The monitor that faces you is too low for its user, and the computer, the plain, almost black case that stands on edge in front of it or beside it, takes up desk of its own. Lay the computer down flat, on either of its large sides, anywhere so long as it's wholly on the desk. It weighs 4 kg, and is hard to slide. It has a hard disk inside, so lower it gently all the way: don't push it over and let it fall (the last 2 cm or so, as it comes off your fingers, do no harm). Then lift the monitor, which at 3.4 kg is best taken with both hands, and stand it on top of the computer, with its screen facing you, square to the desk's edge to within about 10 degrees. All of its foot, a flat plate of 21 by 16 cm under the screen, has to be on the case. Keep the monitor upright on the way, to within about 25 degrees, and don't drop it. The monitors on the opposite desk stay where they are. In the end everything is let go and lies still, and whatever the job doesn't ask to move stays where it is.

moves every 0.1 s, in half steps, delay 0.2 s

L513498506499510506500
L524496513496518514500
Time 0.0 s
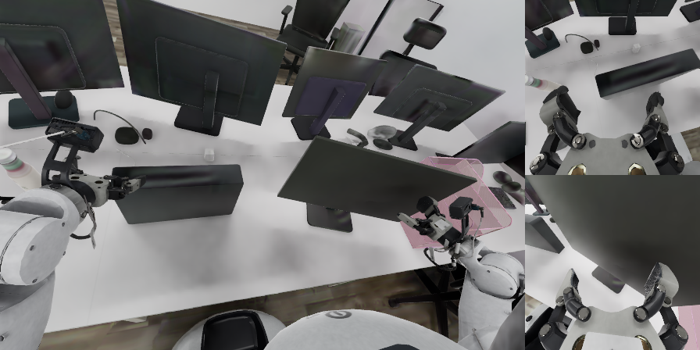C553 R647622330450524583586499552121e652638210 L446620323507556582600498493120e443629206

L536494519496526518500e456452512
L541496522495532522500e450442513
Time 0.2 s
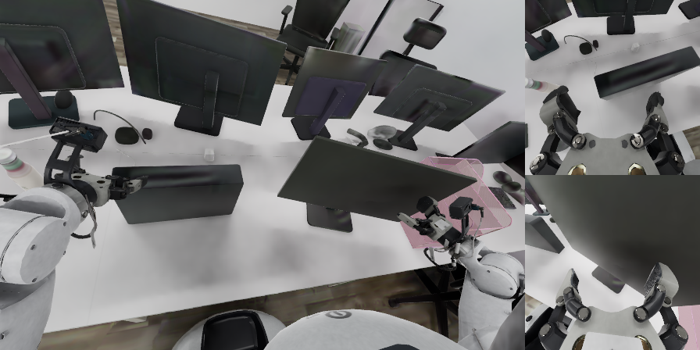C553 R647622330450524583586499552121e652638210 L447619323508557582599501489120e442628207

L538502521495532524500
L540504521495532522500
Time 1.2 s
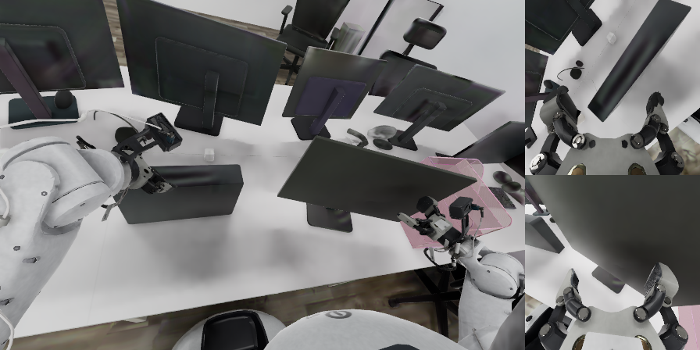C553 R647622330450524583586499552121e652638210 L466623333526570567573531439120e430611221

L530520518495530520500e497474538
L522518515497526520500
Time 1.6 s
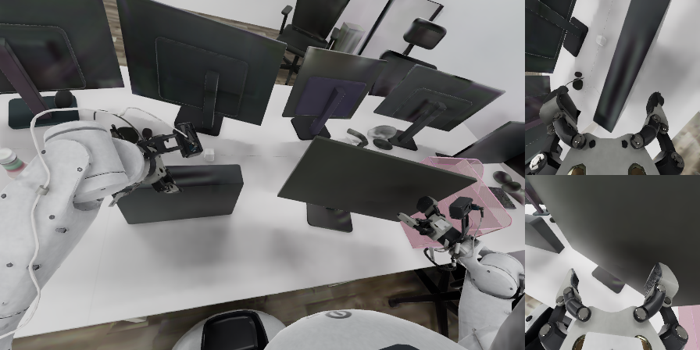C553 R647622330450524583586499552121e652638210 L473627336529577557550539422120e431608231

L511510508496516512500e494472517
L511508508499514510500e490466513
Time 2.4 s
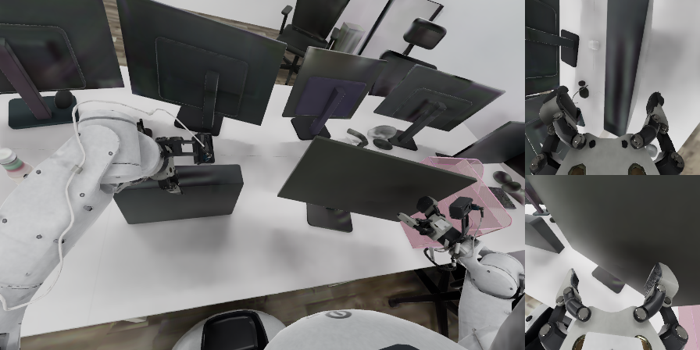C553 R647622330450524583586499552121e652638210 L478631338529583548526542413120e431602238

hold
hold
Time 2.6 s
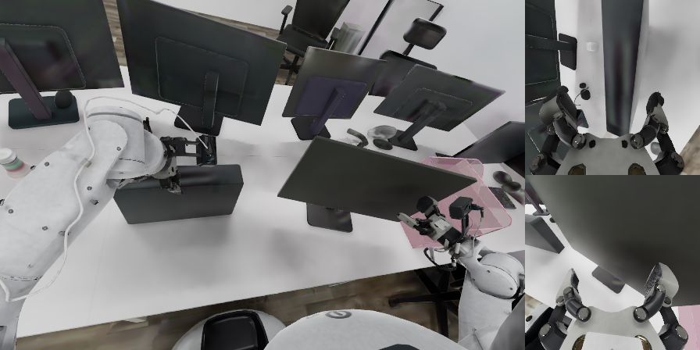C553 R647622330450524583586499552121e652638210 L478632339529584546522541412120e431600239

hold
hold
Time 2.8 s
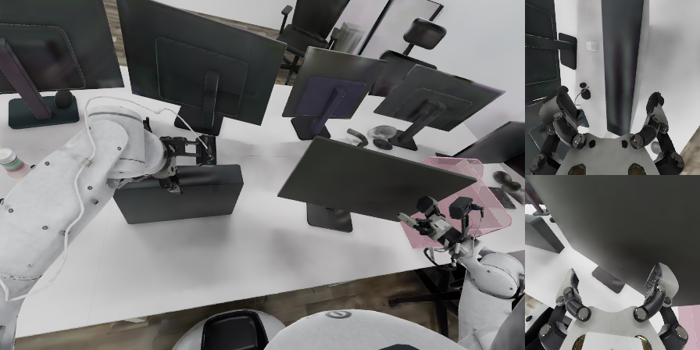C553 R647622330450524583586499552121e652638210 L478632339528584546521542412120e431600239

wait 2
L501526504
L503548508
L506542503
L502536502e496494497
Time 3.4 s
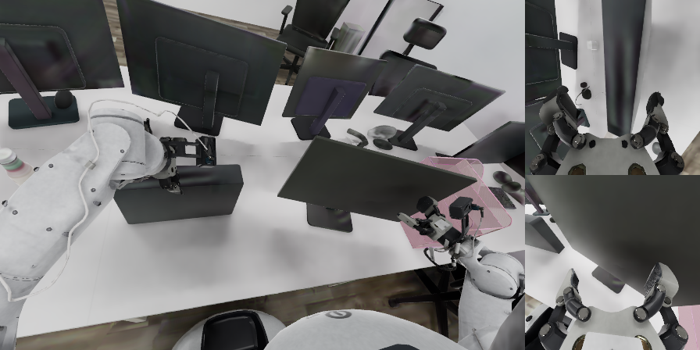C553 R647622330450524583586499552121e652638210 L478634340527584547521543412120e431601239

L499536504e493488495
L494540501
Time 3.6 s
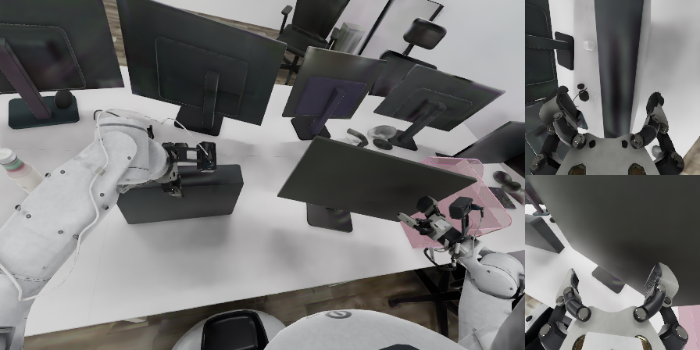C553 R647622330450524583586499552121e652638210 L479638340528584547521542412120e432602239

L498528502
L500524500498500500490
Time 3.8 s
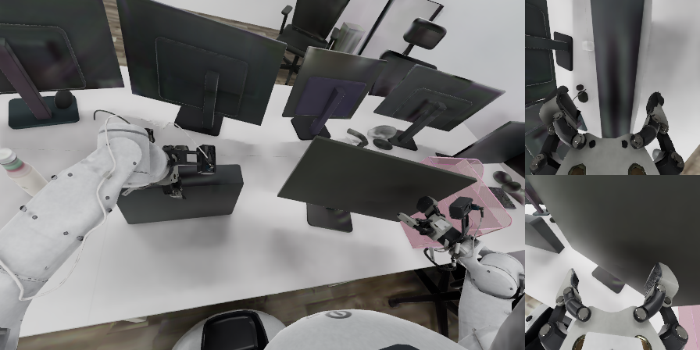C553 R647622330450524583586499552121e652638210 L478642341528584547521542412120e431601239

L502522500500500500490e494486499
L500520500500500500493e492480499
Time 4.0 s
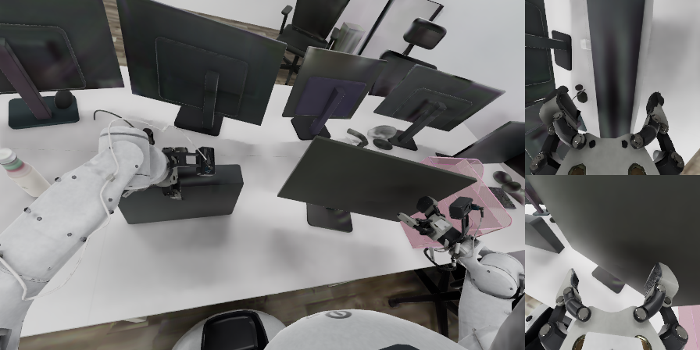C553 R647622330450524583586499552121e652638210 L478644341528584547521542412119e431601239

L494516499
L498512502
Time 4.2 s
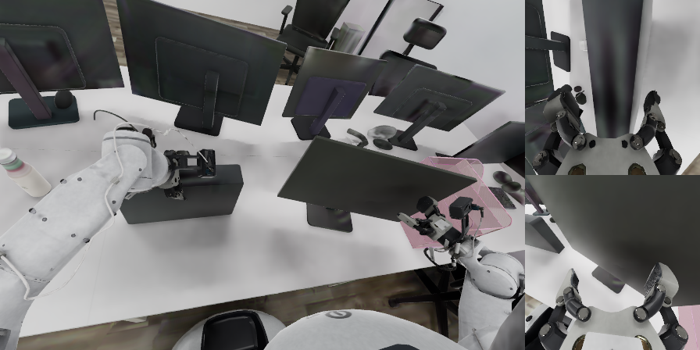C553 R647622330450524583586499552121e652638210 L479646341528584547521542412112e431601239

L500510500
L500512498498500500480e496486501
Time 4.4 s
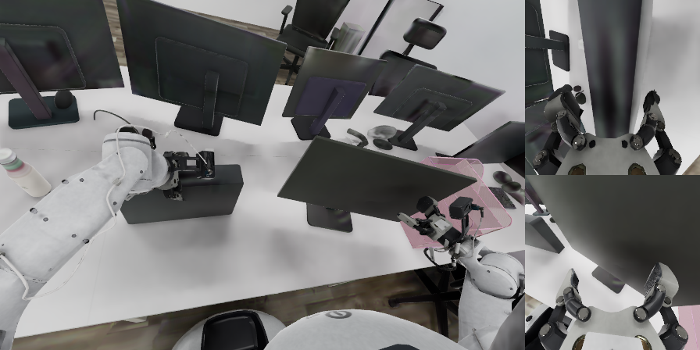C553 R647622330450524583586499552121e652638210 L478647341528584547521542412111e430600238

L502514498498500500480e496482501
L496508499500500500462
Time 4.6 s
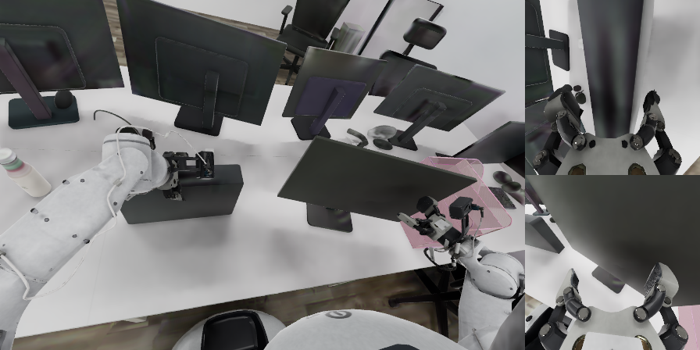C553 R647622330450524583586499552121e652638210 L478648341528584547521542412108e430599238

L498502500500500500472
L498504498498500500482
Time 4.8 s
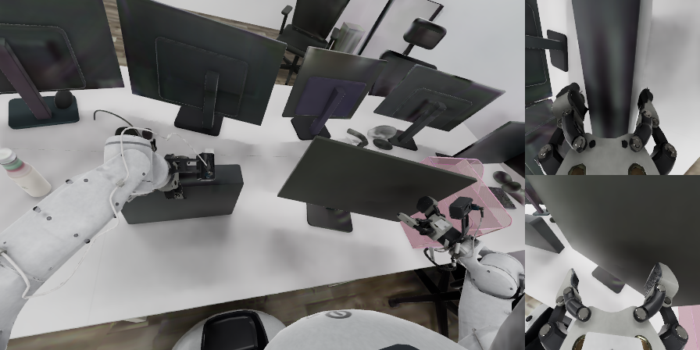C553 R647622330450524583586499552121e652638210 L479649341528584546521542412093e430598239

L499506496498500500484
L499506496498500500484
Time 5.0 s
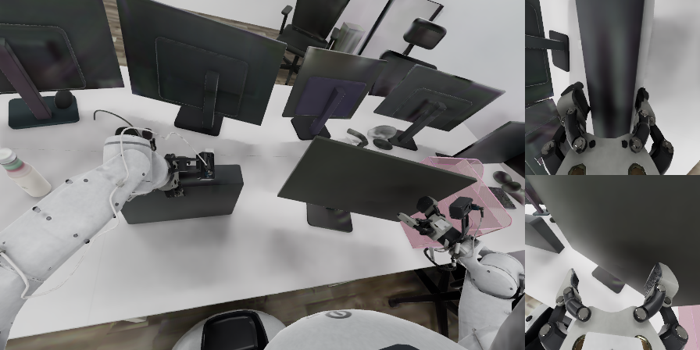C553 R647622330450524583586499552121e652638210 L478649341528584547521543412082e430597239

L499506496498500500484
L499504496
L499504496
L499504496
L499504496
L499504496
L499504496
L499504496
L499504496
L499504496
L499504496
L499504496
L498504498
L499504496
L502504488504500503490
L503502478510500503490
L507502461520500505490
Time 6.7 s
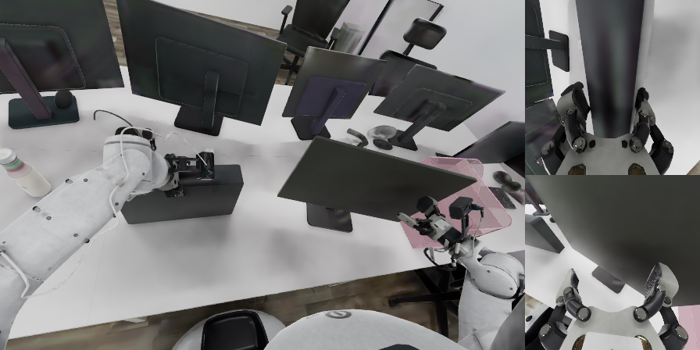C553 R647622330450524583586499552121e652638210 L478649341528584547521543412082e430597239

L509500449526500505490
L512504437527500508490
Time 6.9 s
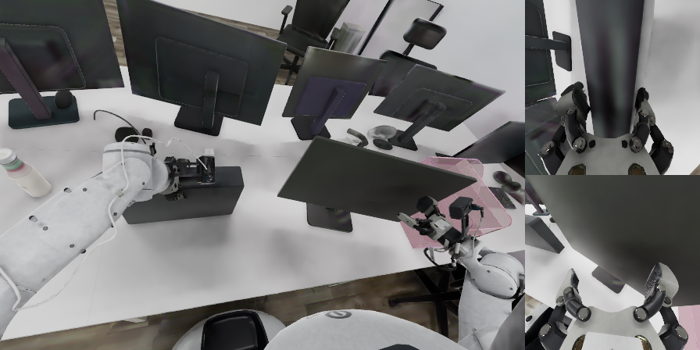C553 R647622330450524583586499552121e652638210 L479648339527581552520548415082e428597234

L513508433529500508490
L513510433529500508506
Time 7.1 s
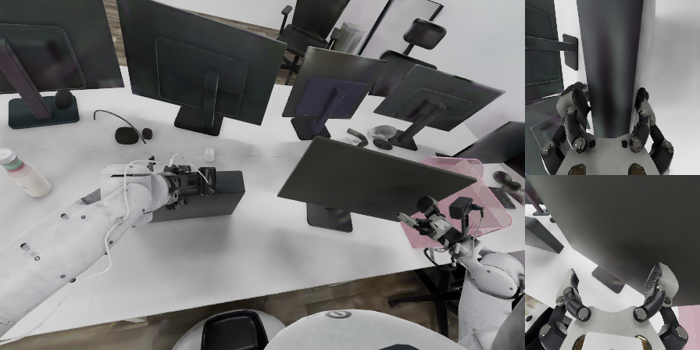C553 R647622330450524583586499552121e652638210 L480648334526576560519557420082e425595227

L512512437527500508500
L510512443523500507514
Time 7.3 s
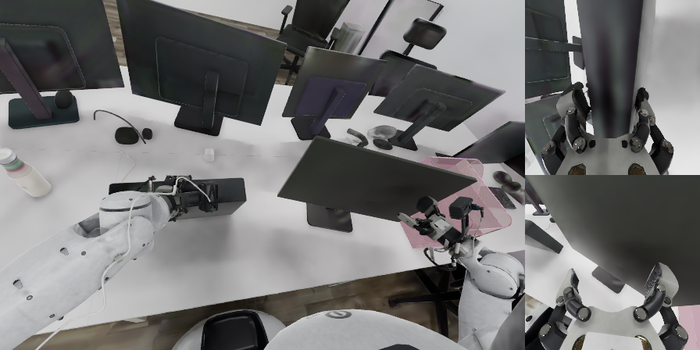C553 R647622330450524583586499552121e652638210 L482648328524569568518566427082e423593220

L509512447522500505500
L511512449520500505500
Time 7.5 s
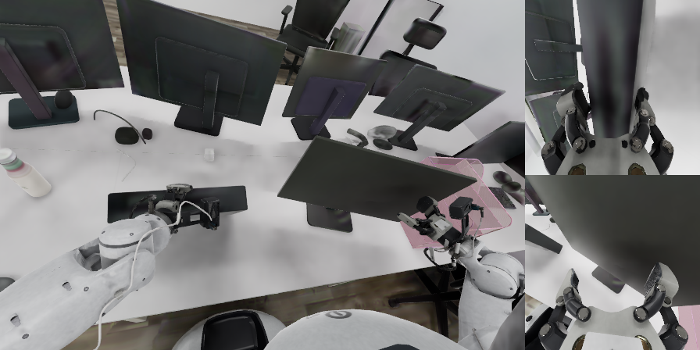C553 R647622330450524583586499552121e652638210 L483649322522562575516574434083e422590214

L511514451518500504495
L510514455514500504495
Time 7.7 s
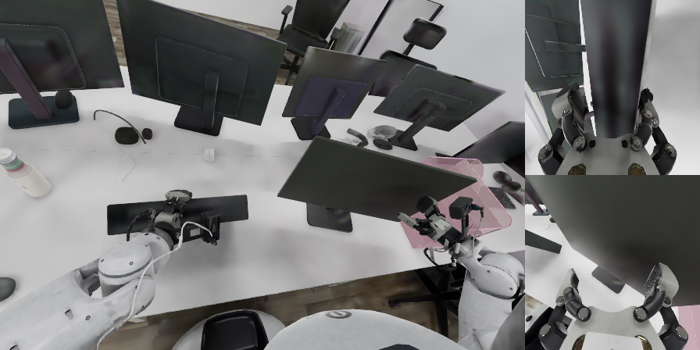C553 R647622330450524583586499552121e652638210 L483649318521558579515578439094e422588211

L508514457512500502500
L510520457512500502500
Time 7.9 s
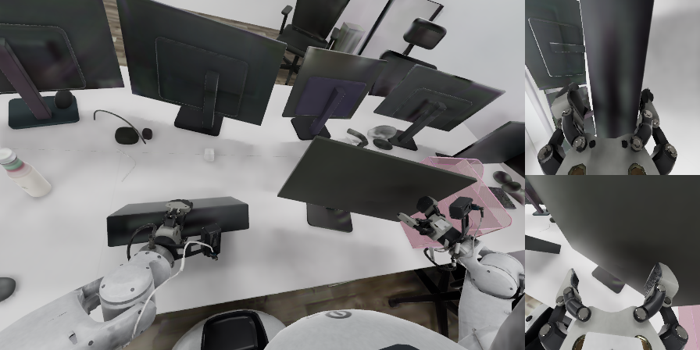C553 R647622330450524583586499552121e652638210 L485652312520553583513582445093e422587208

L510524457510498501500
L510530459508498501506
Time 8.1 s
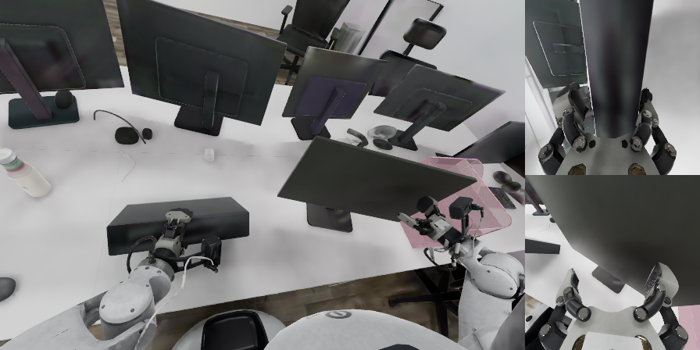C553 R647622330450524583586499552121e652638210 L486654307520550585512584448092e422586206

L511532461508500501506
L510536467510500501508
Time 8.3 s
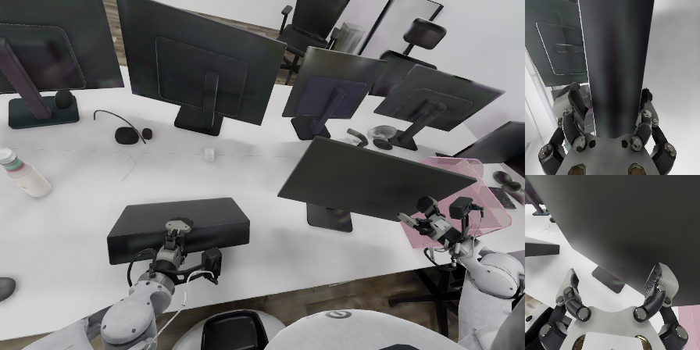C553 R647622330450524583586499552121e652638210 L487657302519547586511586450093e422587205

L508538469510500501500
L505538474510498499506
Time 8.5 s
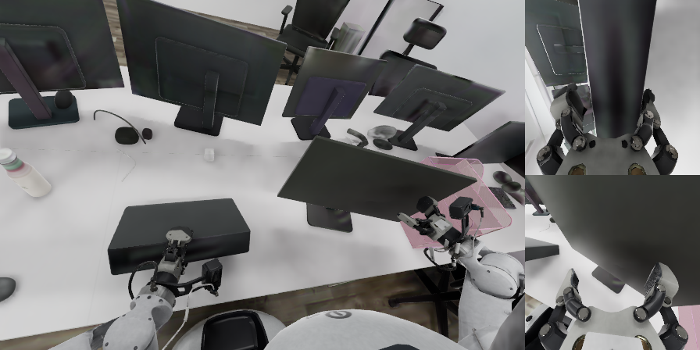C553 R647622330450524583586499552121e652638210 L488662298519546587510587452099e422589205

L505534480510498499500
L504534488510500501507
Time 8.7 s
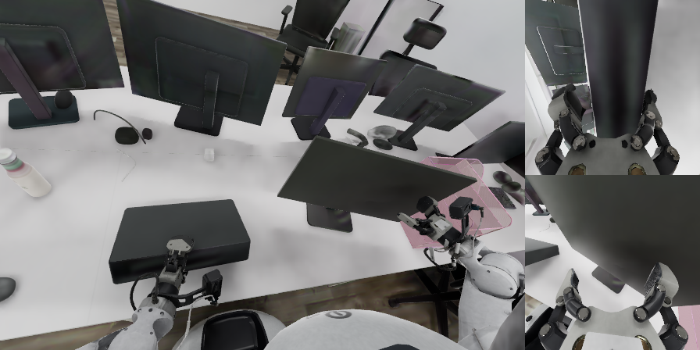C553 R647622330450524583586499552121e652638210 L489667294519544588510588454104e423592205

L503534492512500502505
L500530498510498501507
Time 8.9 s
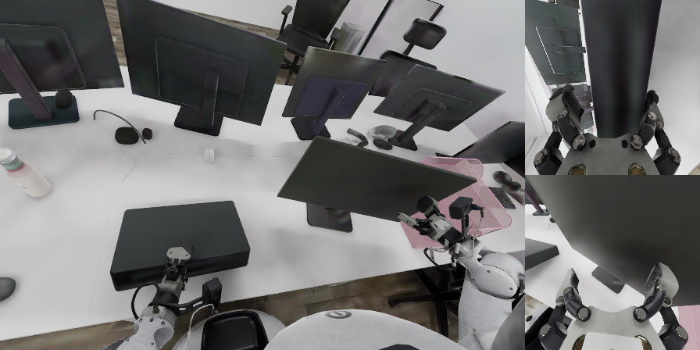C553 R647622330450524583586499552121e652638210 L490671291519542589510589455109e424596205

L500528502510498499500
L499520508510498499505
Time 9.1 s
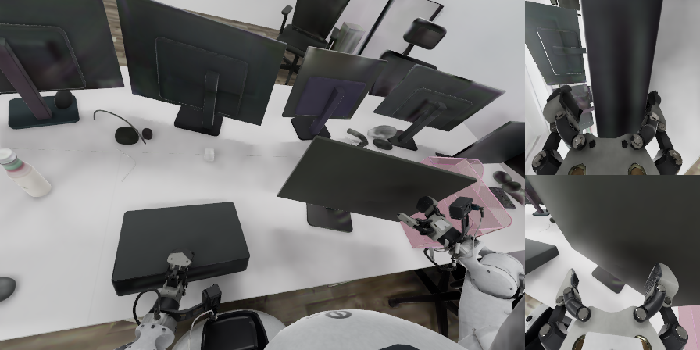C553 R647622330450524583586499552121e652638210 L490676289518541589509590457115e425599205

L499516510510498499500
L498506514510498499500
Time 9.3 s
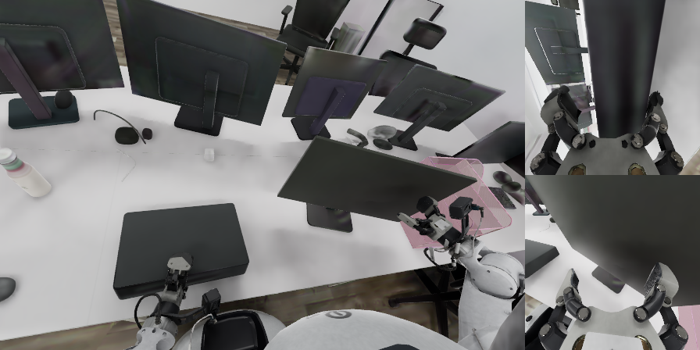C553 R647622330450524583586499552121e652638210 L490680288518540590509590458119e426603205

L498500514508500499500
L500496514508500499500
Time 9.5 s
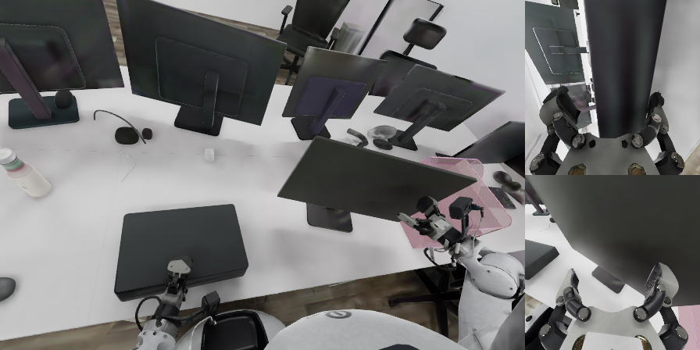C553 R647622330450524583586499552121e652638210 L490684287518539590509591459121e427605205

L500496514506498499500e507512493
L500496512506498499500e507514491
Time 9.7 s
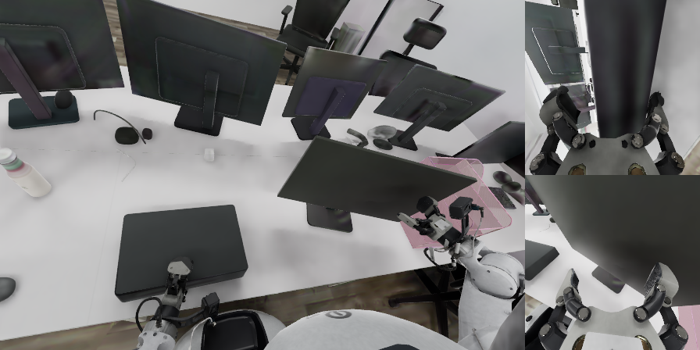C553 R647622330450524583586499552121e652638210 L490686287518539590508591459121e427606205

L500494514508498499500
L500494514508500499500
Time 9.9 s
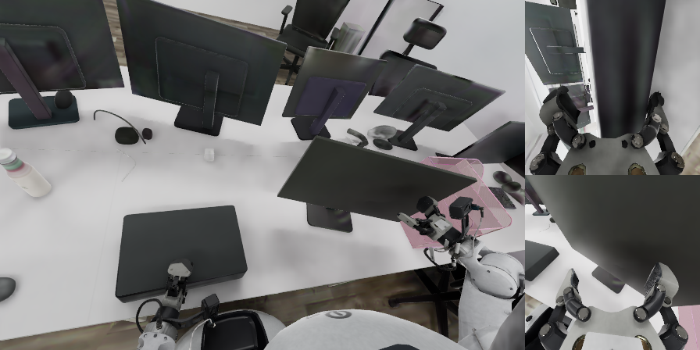C553 R647622330450524583586499552121e652638210 L490687286518539590508591459121e428607204

L502498512
L501500506
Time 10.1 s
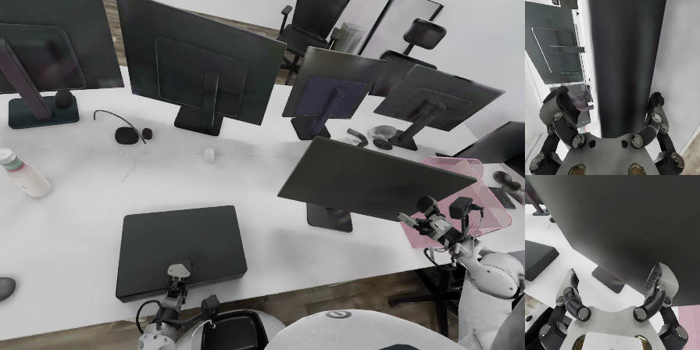C553 R647622330450524583586499552121e652638210 L490687286518538591509591460121e428608204

L502500502
L503500494
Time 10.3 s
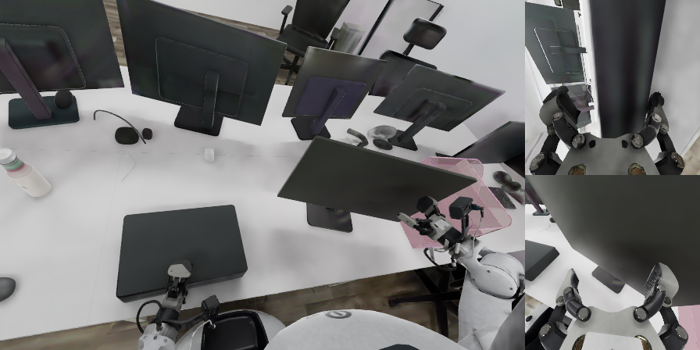C553 R647622330450524583586499552121e652638210 L491687286518537591509592461121e429609204

L504500488
L506500485
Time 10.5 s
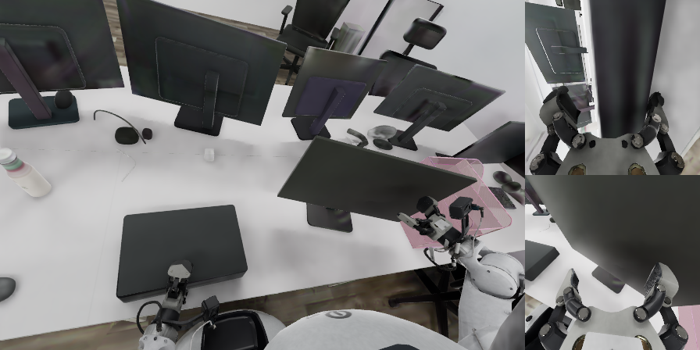C553 R647622330450524583586499552121e652638210 L491687286518536592509592462120e429609203

L507500481
L507500477
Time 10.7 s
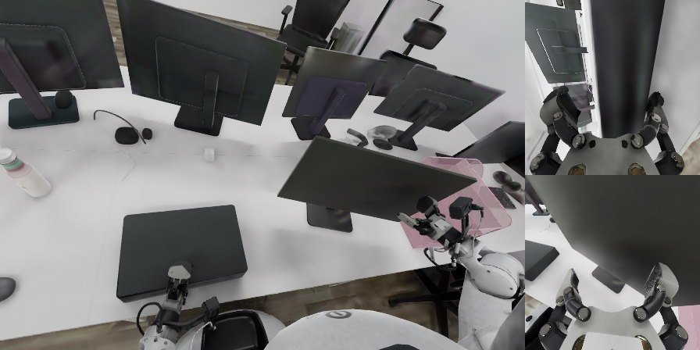C553 R647622330450524583586499552121e652638210 L491687285518535592508592463120e429609203

L507498477
L505492474
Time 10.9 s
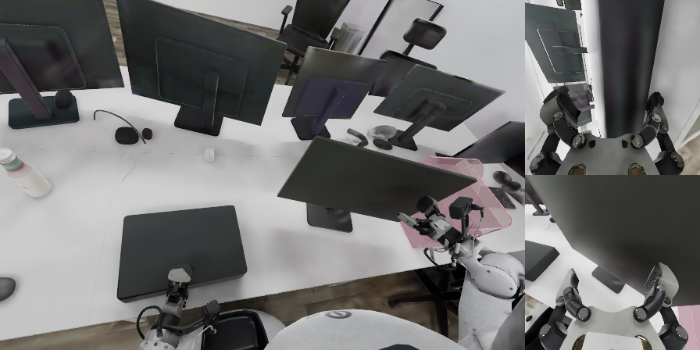C553 R647622330450524583586499552121e652638210 L491687283518535592509592463120e429609202

L508488471
L505492478
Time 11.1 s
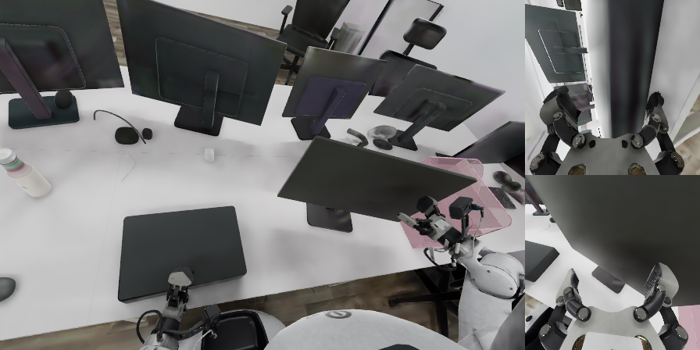C553 R647622330450524583586499552121e652638210 L492687281518535592508592463120e429609202

L505474480
L505452478
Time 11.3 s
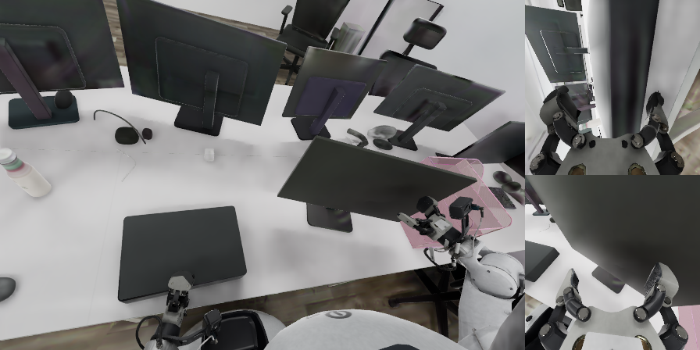C553 R647622330450524583586499552121e652638210 L493686278518535592508592463120e428607201

L506466485
L503490494
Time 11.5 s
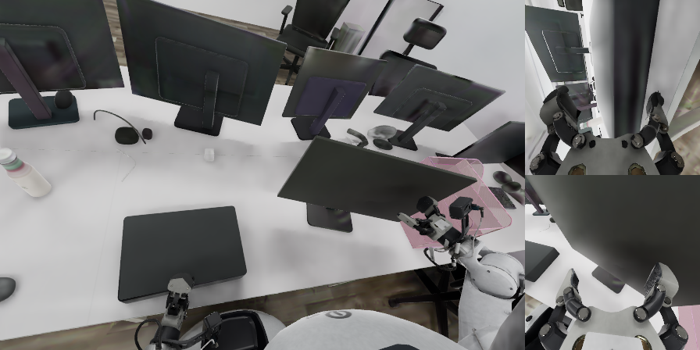C553 R647622330450524583586499552121e652638210 L493682276518535592509592463120e428606200

hold
hold
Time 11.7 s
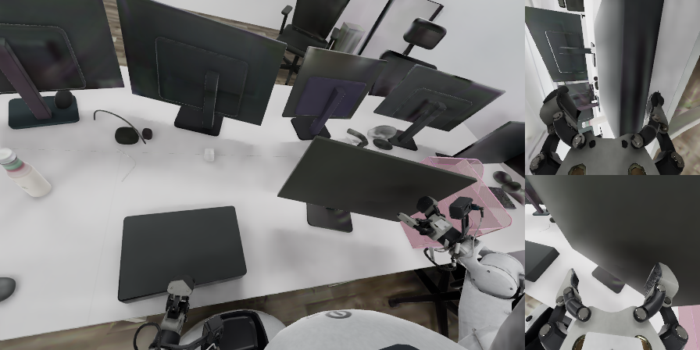C553 R647622330450524583586499552121e652638210 L493679275518535592509592463120e427603200

R512502500 L504478497497502490500
R527504498504500503500 L507456495495506479500
R539506497 L516436504496510473500
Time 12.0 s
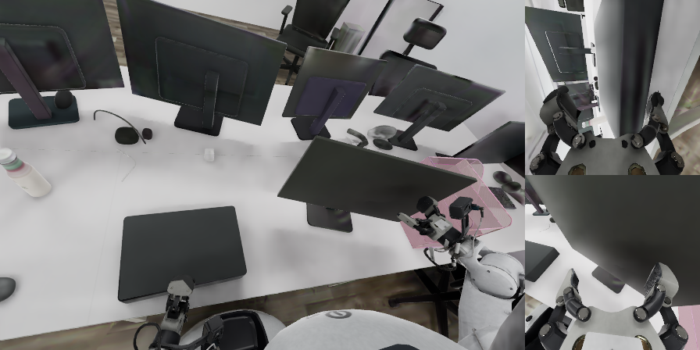C553 R647622330450524583586499552121e652638210 L494679275519536592510592462120e426602200

R543506498503500504500 L522430515496510469500
R531502498e517486494 L516448516499506480500
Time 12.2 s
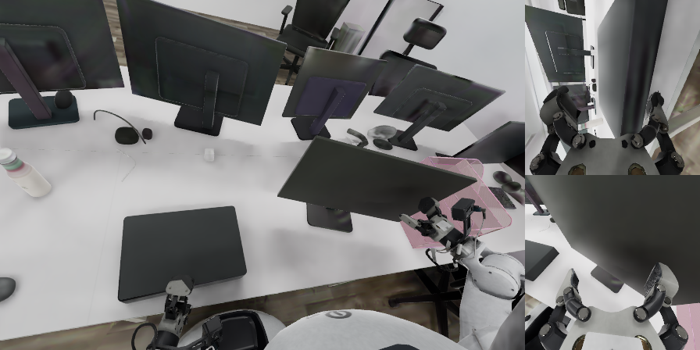C553 R649623330450523583585499552121e652638210 L494676274522536590515590460120e425599200

R530504500504500503500e517484492 L519450525498506482495
R533508496504500503500 L530446532497508475495
